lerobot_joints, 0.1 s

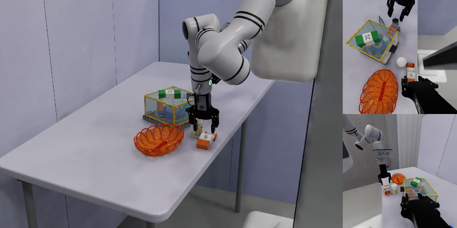R joints -14 106 -100 -91 -84 -64 87, 256 -89 129, 35 82 -45, 92 -39 0, 41. L joints -14 -96 123 118 132 89 -147, 182 133 64, -1 -25 -97, -100 -5 2, 48. Camera -151 1232 592, 34 -85 -39, -93 -37 1
{"right_j1.pos": -14.2, "right_j2.pos": 105.6, "right_j3.pos": -100.0, "right_j4.pos": -90.8, "right_j5.pos": -83.6, "right_j6.pos": -64.2, "right_j7.pos": 86.6, "right_grip.pos": 64, "left_j1.pos": -14.3, "left_j2.pos": -96.0, "left_j3.pos": 123.2, "left_j4.pos": 118.3, "left_j5.pos": 132.5, "left_j6.pos": 89.2, "left_j7.pos": -146.9, "left_grip.pos": 75}

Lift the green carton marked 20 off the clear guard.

{"right_j1.pos": -15.7, "right_j2.pos": 102.7, "right_j3.pos": -98.6, "right_j4.pos": -96.2, "right_j5.pos": -82.5, "right_j6.pos": -65.2, "right_j7.pos": 90.3, "right_grip.pos": 66, "left_j1.pos": -22.9, "left_j2.pos": -102.1, "left_j3.pos": 118.6, "left_j4.pos": 122.3, "left_j5.pos": 134.4, "left_j6.pos": 103.3, "left_j7.pos": -169.5, "left_grip.pos": 75}
